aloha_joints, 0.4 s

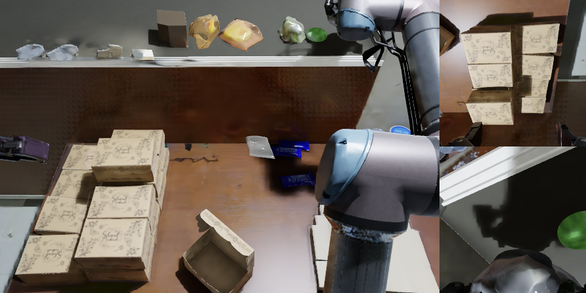R joints 81 -47 38 -120 -100 13, 923 -358 393, 59 -27 -76, 42 91 0, 63. L joints 71 -127 111 -103 -82 -15, 374 360 425, 50 -2 -87, 2 100 -1, 87. Camera -1 3 862, 68 2 -74, 1 -100 -1
[1.247, -2.214, 1.942, -1.796, -1.429, -0.257, 1.00, 1.420, -0.816, 0.662, -2.089, -1.744, 0.230, 0.72]

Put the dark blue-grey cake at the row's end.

[1.247, -2.214, 1.942, -1.796, -1.429, -0.257, 1.00, 1.418, -0.798, 0.635, -2.072, -1.744, 0.234, 0.71]
